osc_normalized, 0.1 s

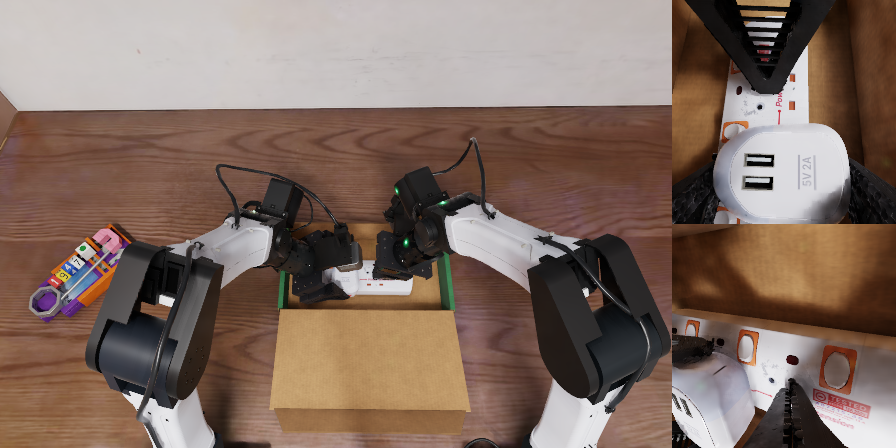R 327 -30 43, 2 47 -88, -3 -88 -47, 0. L 315 37 47, -1 -68 -74, -100 0 2, 66. Camera -13 41 818, 50 1 -87, 0 -100 -1

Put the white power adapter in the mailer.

[0.000, 0.000, 0.000, 0.000, 0.000, 0.000, 1.00, 0.000, 0.006, 0.017, 0.000, 0.000, 0.000, 0.48]
